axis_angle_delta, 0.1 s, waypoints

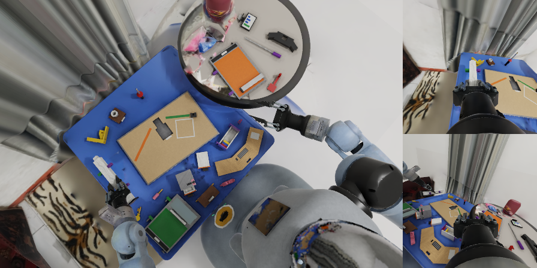R 306 -255 241, 87 31 -38, 42 -87 25, 45. L 516 266 89, 69 -19 -70, -10 -98 17, 30. Camera 267 52 1304, 10 -11 -99, -73 -69 0

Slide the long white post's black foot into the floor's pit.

right position: 0.5 3.2 0.0; rotation: -0.34 -0.81 0.48 8.7; gripper: 4.4
left position: -0.8 -2.1 4.0; rotation: -0.72 -0.11 -0.69 9.1; gripper: 0.0
